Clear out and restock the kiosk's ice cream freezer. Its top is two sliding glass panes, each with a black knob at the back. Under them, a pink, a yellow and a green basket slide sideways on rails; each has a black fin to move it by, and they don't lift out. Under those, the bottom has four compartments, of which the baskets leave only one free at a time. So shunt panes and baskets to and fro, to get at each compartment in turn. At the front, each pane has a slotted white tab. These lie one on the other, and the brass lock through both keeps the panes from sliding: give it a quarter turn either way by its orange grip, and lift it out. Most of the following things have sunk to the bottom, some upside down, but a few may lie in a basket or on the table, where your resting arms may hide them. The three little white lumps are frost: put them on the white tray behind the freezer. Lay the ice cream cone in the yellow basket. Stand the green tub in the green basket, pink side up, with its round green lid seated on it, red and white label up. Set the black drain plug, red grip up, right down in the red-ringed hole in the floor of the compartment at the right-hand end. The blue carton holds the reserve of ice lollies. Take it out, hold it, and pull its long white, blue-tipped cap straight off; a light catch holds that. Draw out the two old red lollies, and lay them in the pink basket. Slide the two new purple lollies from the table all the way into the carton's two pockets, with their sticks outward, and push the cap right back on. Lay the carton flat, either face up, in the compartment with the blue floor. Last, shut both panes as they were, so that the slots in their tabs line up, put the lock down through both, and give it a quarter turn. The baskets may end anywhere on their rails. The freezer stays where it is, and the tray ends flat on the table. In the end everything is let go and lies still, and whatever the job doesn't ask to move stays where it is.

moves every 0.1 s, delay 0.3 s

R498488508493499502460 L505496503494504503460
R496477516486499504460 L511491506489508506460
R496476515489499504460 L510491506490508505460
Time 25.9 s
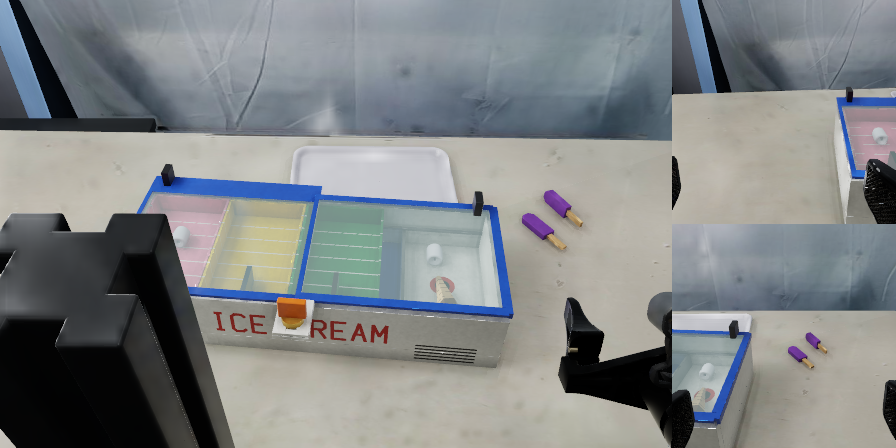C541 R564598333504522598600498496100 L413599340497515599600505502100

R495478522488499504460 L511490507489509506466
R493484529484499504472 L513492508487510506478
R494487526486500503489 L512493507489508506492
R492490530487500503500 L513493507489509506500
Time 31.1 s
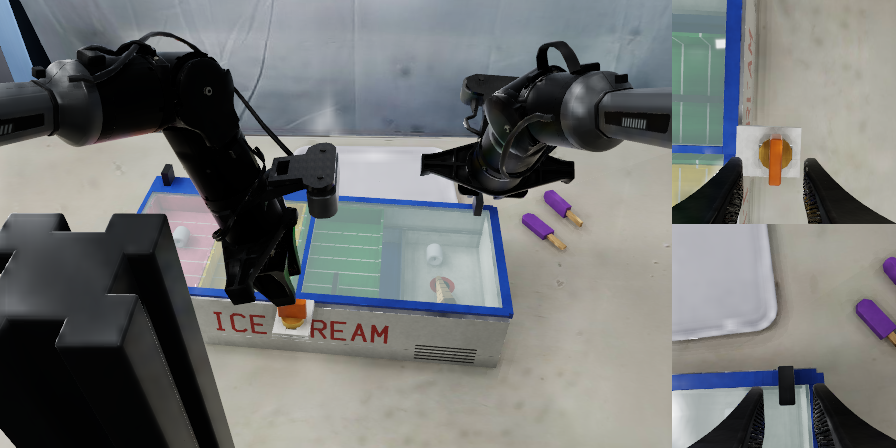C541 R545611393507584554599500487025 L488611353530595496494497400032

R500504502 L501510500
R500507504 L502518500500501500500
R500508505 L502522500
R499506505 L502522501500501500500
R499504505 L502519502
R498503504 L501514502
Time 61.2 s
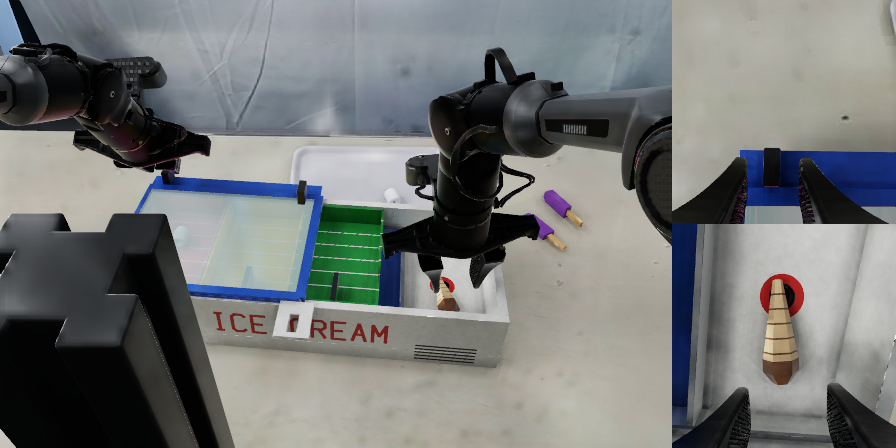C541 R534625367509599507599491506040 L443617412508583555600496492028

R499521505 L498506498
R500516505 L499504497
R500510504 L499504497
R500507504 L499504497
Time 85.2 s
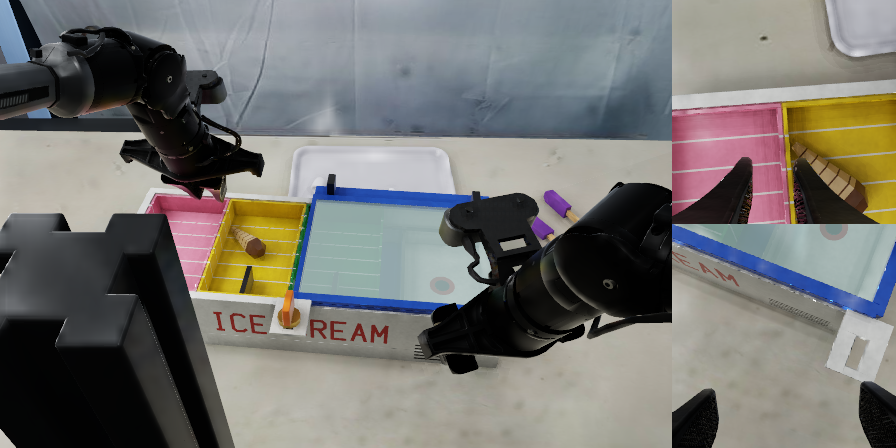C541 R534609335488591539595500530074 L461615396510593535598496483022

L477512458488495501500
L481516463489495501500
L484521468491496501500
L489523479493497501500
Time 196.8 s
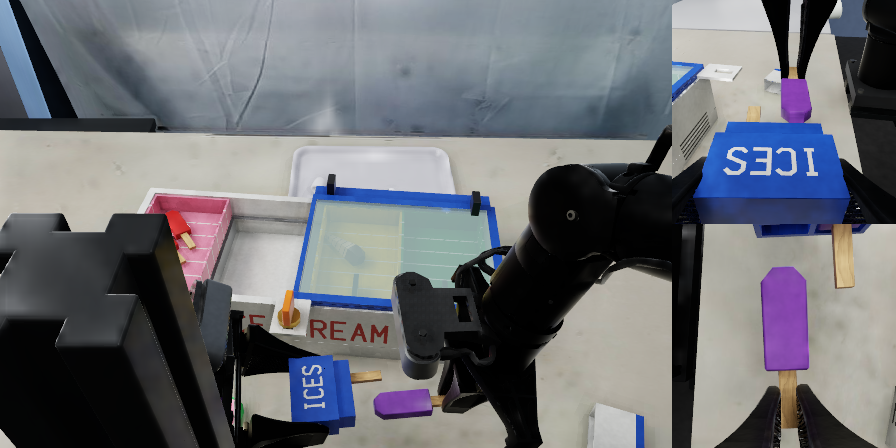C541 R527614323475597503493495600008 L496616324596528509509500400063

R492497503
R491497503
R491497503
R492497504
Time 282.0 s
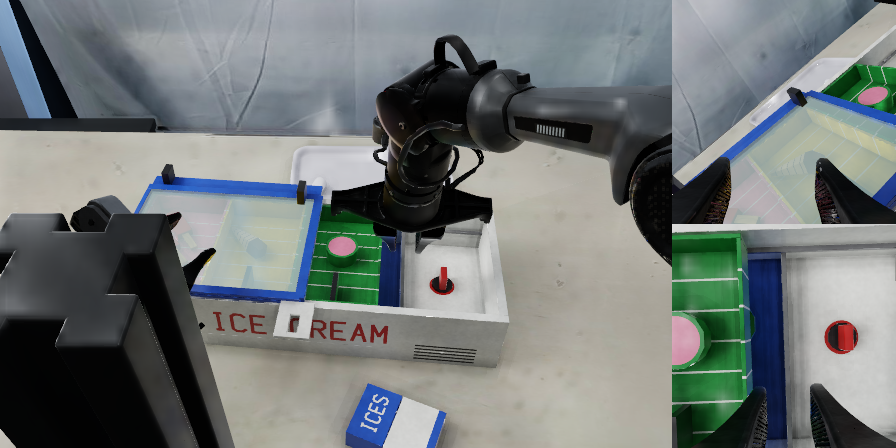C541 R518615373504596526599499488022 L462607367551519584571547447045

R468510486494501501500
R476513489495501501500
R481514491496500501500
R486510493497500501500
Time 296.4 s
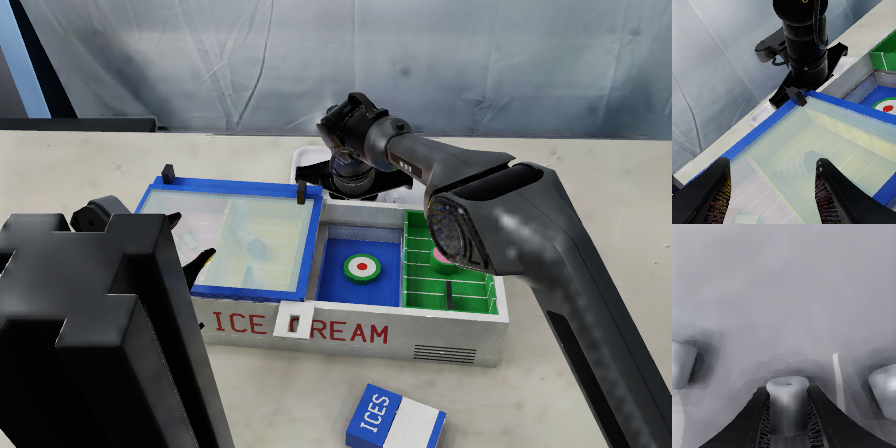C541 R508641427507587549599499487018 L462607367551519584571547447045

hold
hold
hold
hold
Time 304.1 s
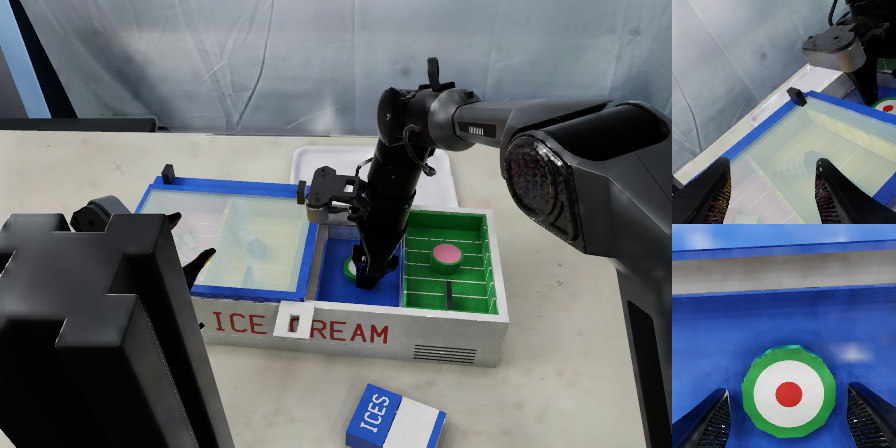C541 R511637387484599503514499599061 L462607367551519584571547447045

hold
hold
hold
R500500500500500500460
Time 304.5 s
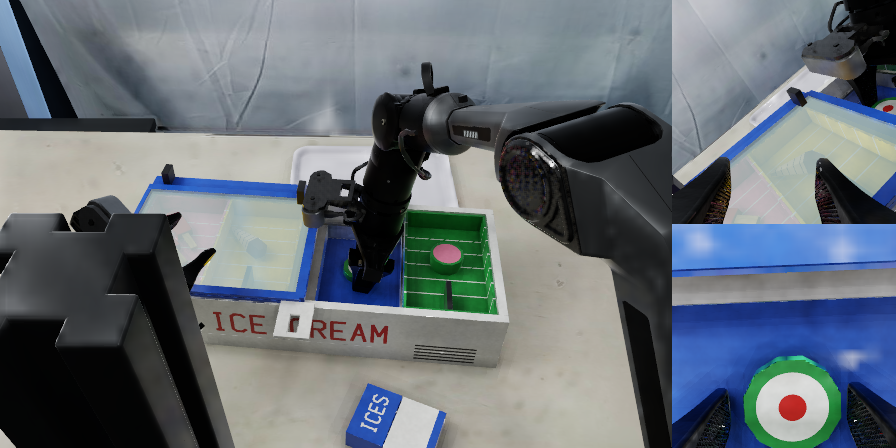C541 R510638387484599503513499599061 L462607367551519584571547447045

R500500500500500500460
R500500500500500500460
R500500500500500500460
R500500500500500500460
hold
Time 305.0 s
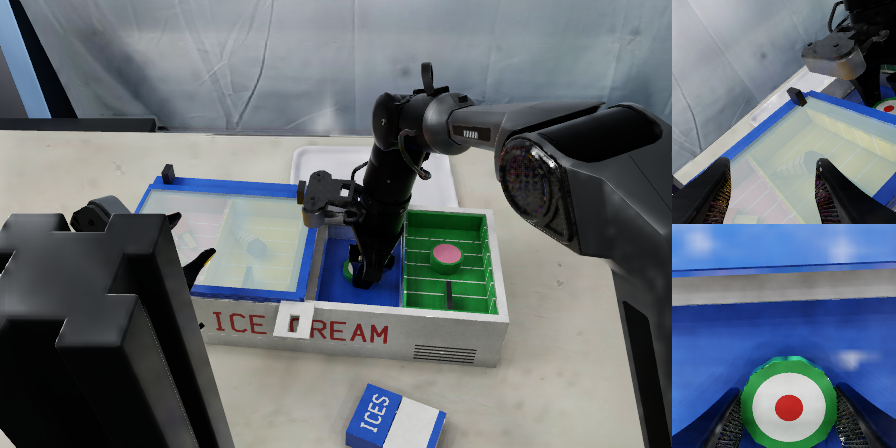C541 R510638387484599503513499599047 L462607367551519584571547447045

hold
R502479500502500501490
R504458499503500502490
R506440499505501503490
R508431499506502503490
R513446499505509504490
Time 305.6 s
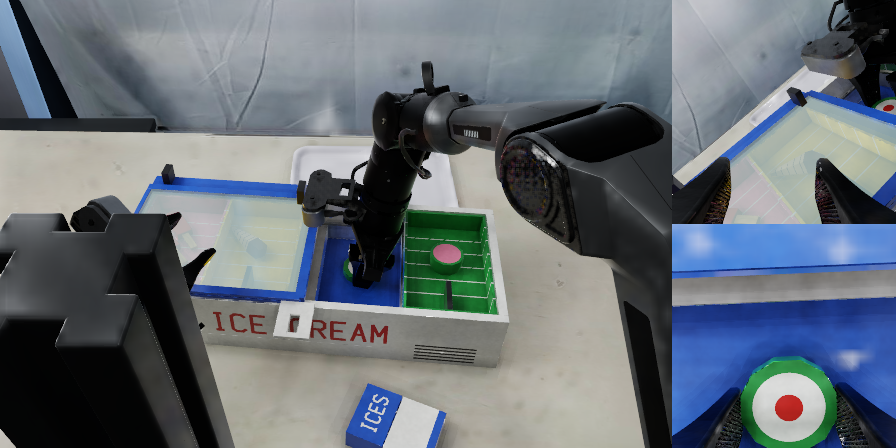C541 R510636387484599504513498599047 L462607367551519584571547447045

R517464498504517504490
R521481497503523504490
R521491497502525505490
R521494498503526505490
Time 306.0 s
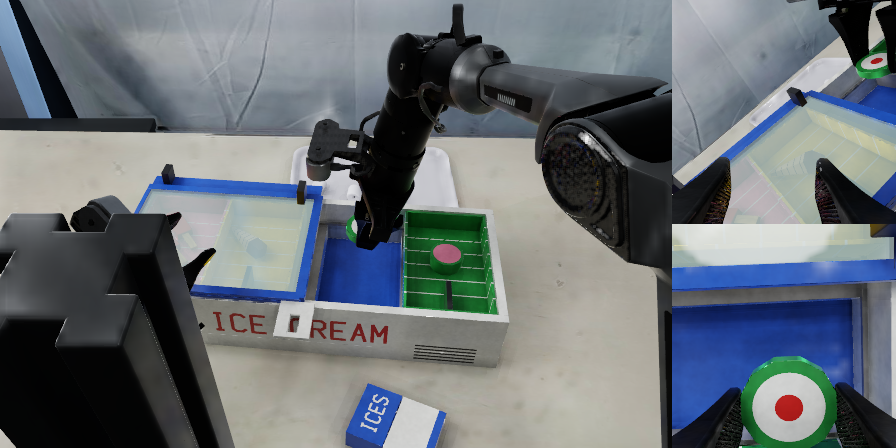C541 R512618386480597510516493598047 L462607367551519584571547447045

R521493499503526505490
R520492500504526505490
R520492500504526505490
R521493500504526504490
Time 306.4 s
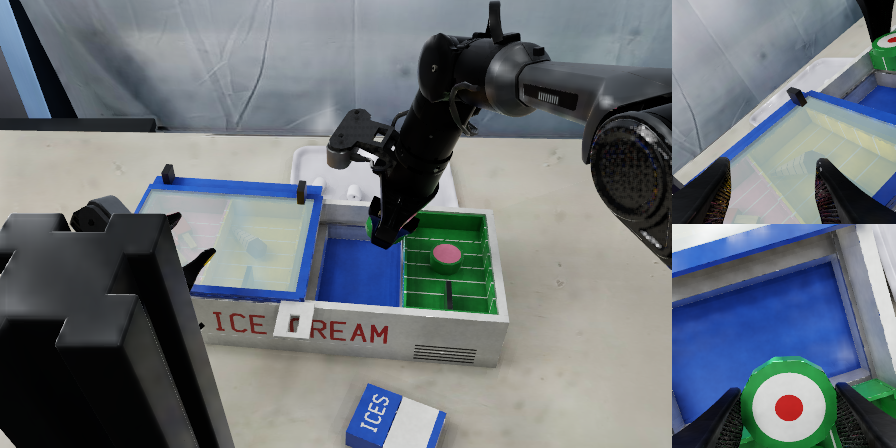C541 R517616382479597516541494591047 L462607367551519584571547447045

R522493500504526504490
R522493500504526504490
R522493500504525505490
R522493500504525505490
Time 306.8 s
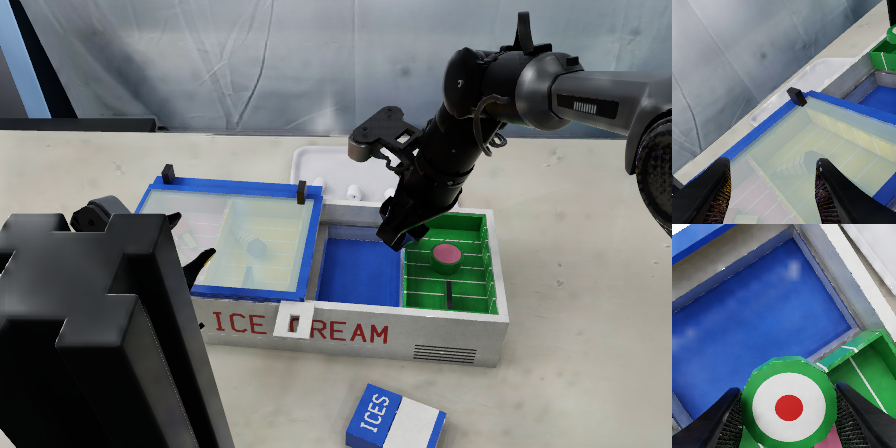C541 R522616380480595524565495576047 L462607367551519584571547447045

R522493499504525504490
R522493499504526504490
R521493500504524504490
R516493502504518503490
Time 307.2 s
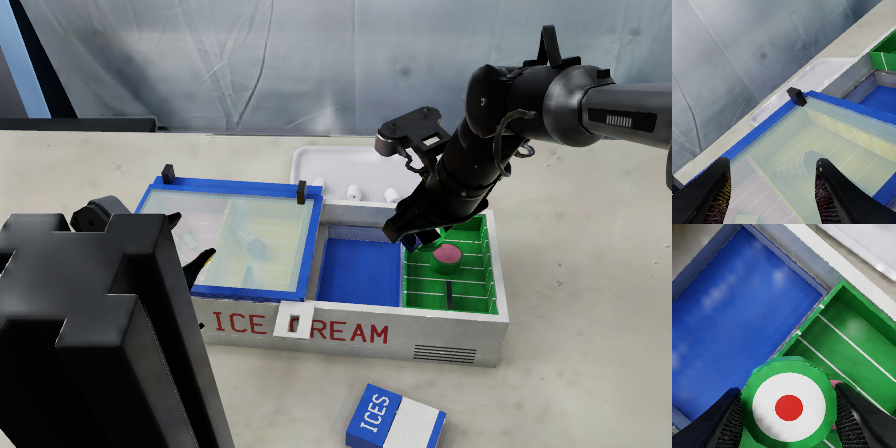C541 R527615378483594530583497556047 L462607367551519584571547447045

R513496503503513502490
R510499503503509501490
R510501502503508501490
R509501502503508501490
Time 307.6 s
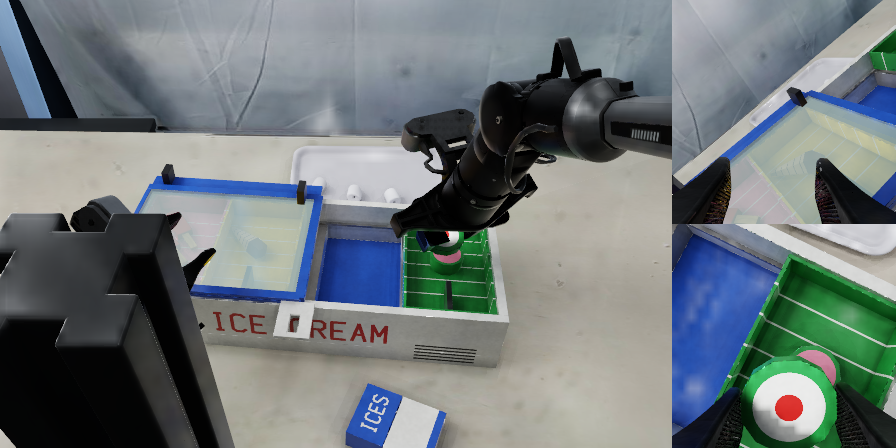C541 R532615376488593535594499535047 L462607367551519584571547447045

R509501503503508501490
R508500504503507501490
R507498504503505500490
R505496504503503500490
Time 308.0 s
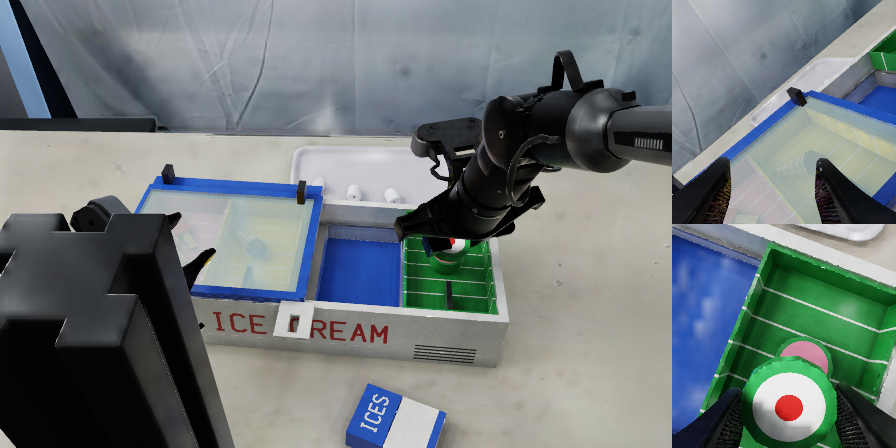C541 R534617376490593537596500527047 L462607367551519584571547447045

R504495504503502500490
R504494504
R504494503
R504494503
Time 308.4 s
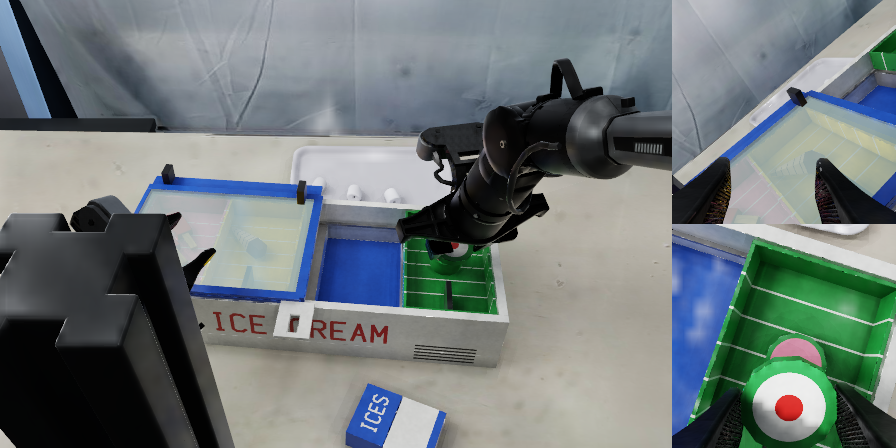C541 R534618376491592538597500523047 L462607367551519584571547447045

R503496503
R502498502
R501499501
hold
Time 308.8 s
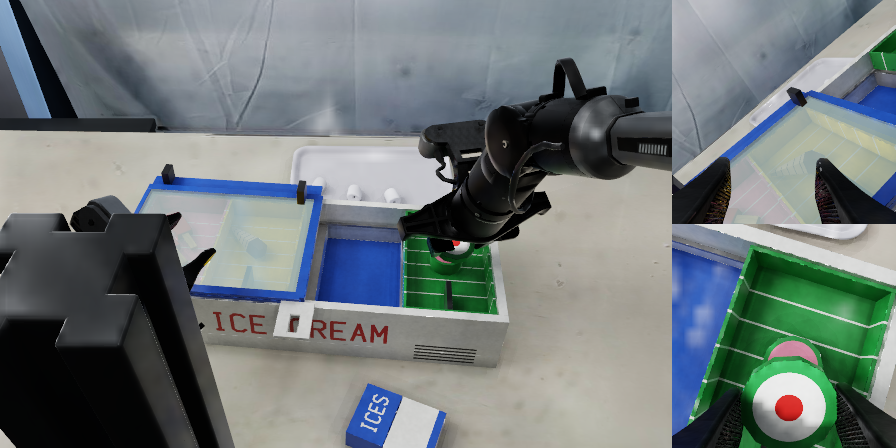C541 R535617376491592539598500522047 L462607367551519584571547447045

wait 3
R500508503
R499516505
R499521506
R499523506
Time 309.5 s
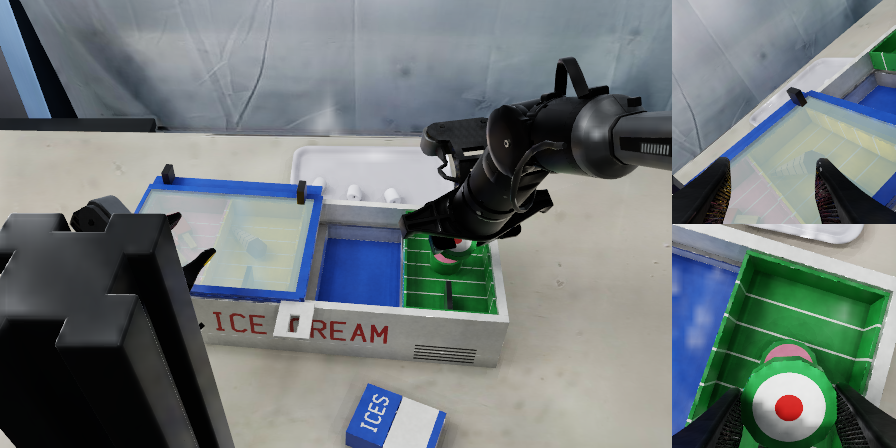C541 R535617376491591540598500522047 L462607367551519584571547447045

R499520505
R500514503
R500509501
R500506500
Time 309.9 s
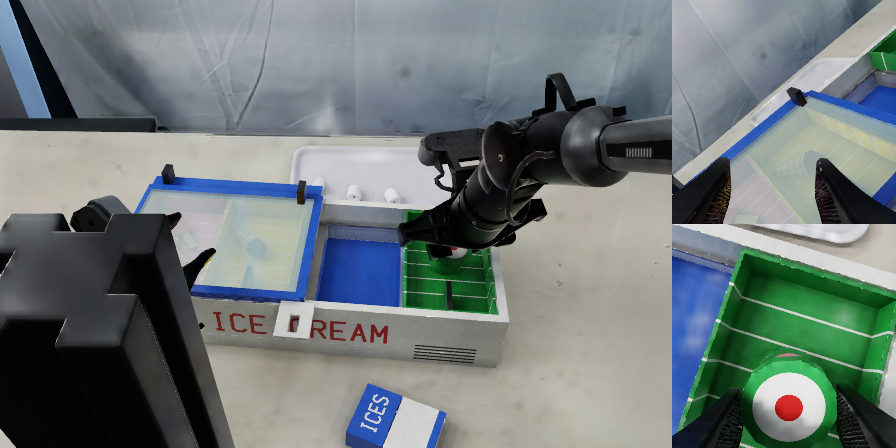C541 R535622378491591541598500522048 L462607367551519584571547447045

R499505503497500499490
R499505505496500499490
R498504506495500498490
R499505504489500497490
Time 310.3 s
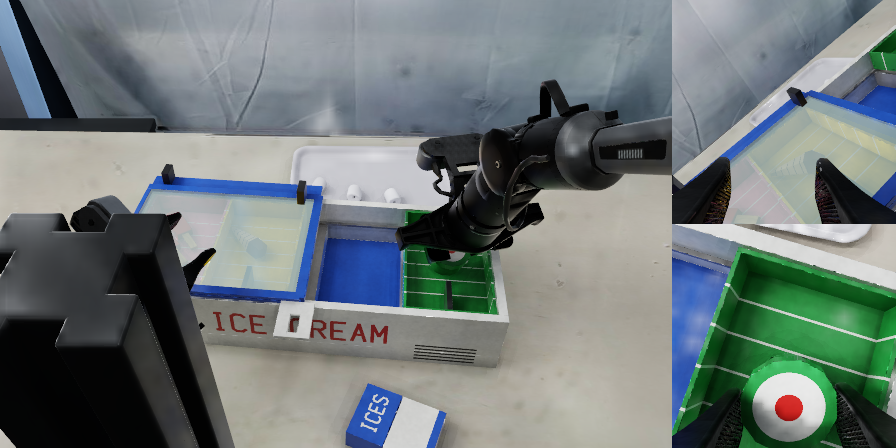C541 R535623379491591541598500522048 L462607367551519584571547447045

R499507501482500495490
R500509498480500494490
R500511495480499495490
R500510495486499497490
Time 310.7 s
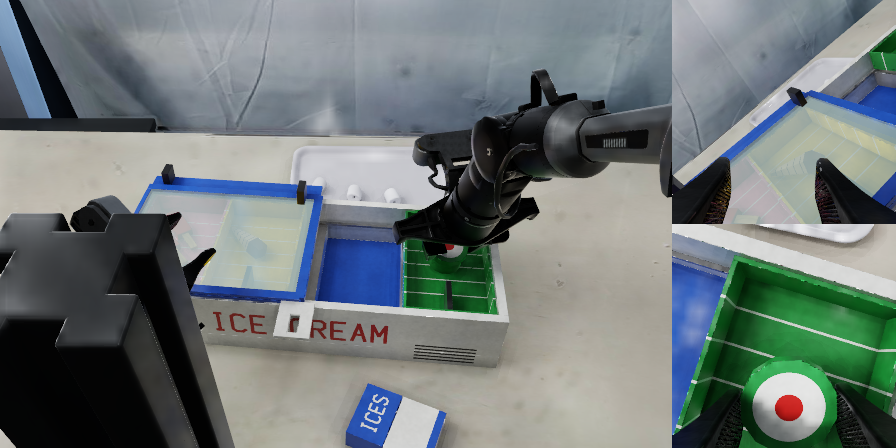C541 R535624381493593535598499521048 L462607367551519584571547447045

R499507496492499499490
R499505496495500500490
R498503497497500500490
R498503497497500500490
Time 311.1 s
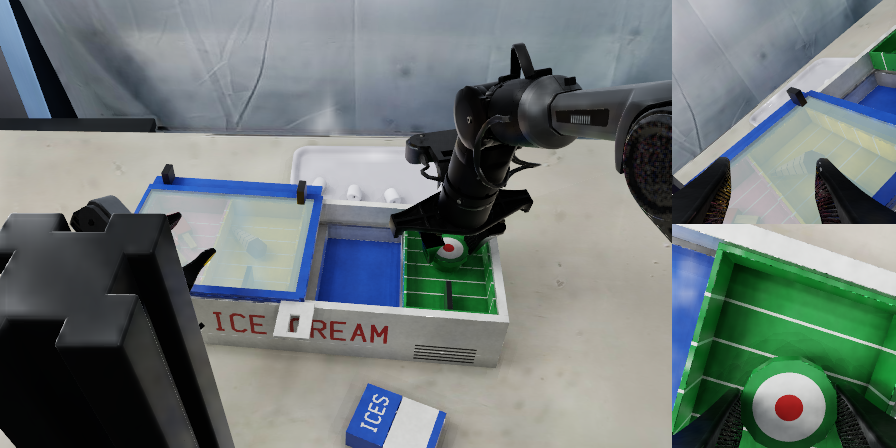C541 R535626382498598520598497522048 L462607367551519584571547447045

R498503497
R498503498
R498503498
R499502498
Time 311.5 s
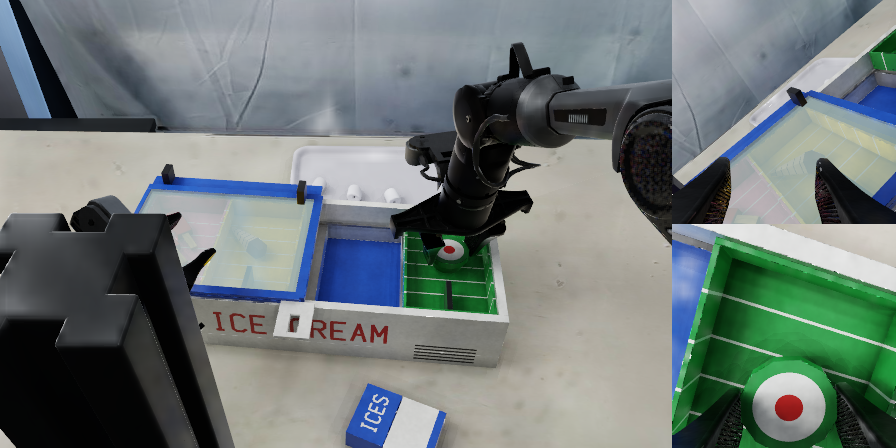C541 R535626381498598518598498521048 L462607367551519584571547447045

R499502498
R499502498
R499502499
R499502499
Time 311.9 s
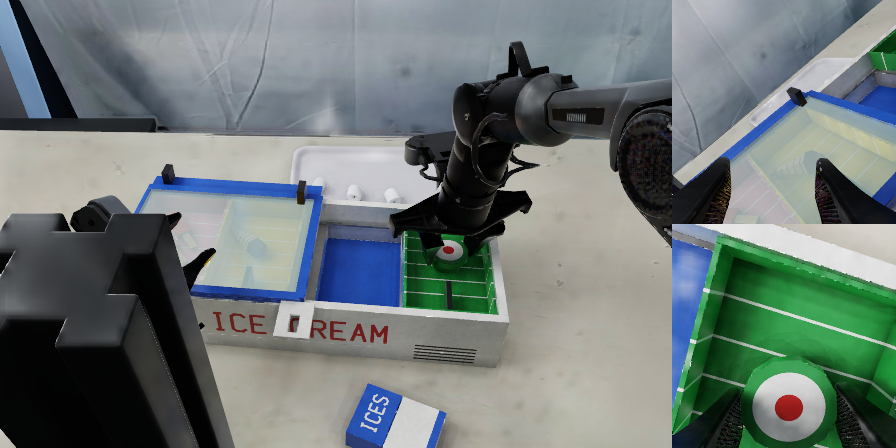C541 R535626381498598517598498521048 L462607367551519584571547447045

hold
R500502499
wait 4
R500501499500500500516 L500487508498498495486
R500501499500500500516 L500474515495497491486
R500501499500500500513 L501468519493496490493
R500477497 L499467522489495490500
R499455495502501501500 L497469524485494490500
R494452483502506501538 L494479521483493492500
